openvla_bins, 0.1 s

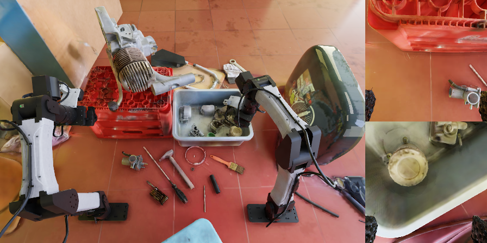R 279 -12 911, 11 45 89, 53 -78 33, 81. L -371 -12 754, 4 8 100, 100 -1 -4, 94. Camera 937, -1 -54 -84

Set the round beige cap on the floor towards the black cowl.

122 131 140 122 124 119 219 128 128 128 128 128 128 255
